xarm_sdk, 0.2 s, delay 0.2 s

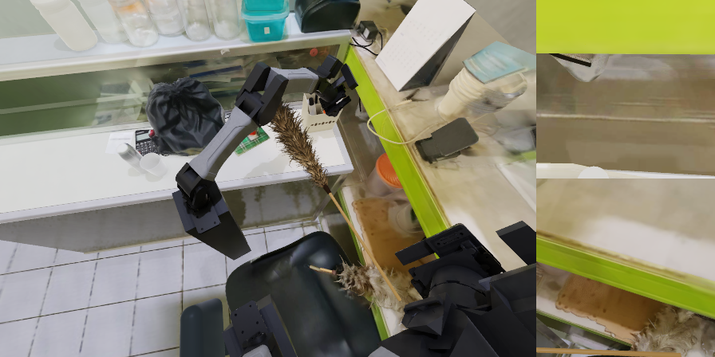R 339 -214 383, 76 0 -65, 0 -100 0, 74. L 631 357 110, 73 -13 -67, -25 -96 -8, 54. Camera 87 -91 778, 21 39 -90, 88 -47 0
right.set_servo_cartesian([339.0, -214.0, 383.2, 179.7, -49.1, 0.5])
right.set_gripper_position(850)
left.set_servo_cartesian([630.9, 356.7, 110.1, -172.9, -47.1, -20.0])
left.set_gripper_position(617)

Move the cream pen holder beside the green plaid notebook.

right.set_servo_cartesian([339.0, -214.0, 383.1, 179.7, -49.1, 0.5])
left.set_servo_cartesian([628.4, 357.4, 132.3, -172.4, -46.6, -20.3])
left.set_gripper_position(148)
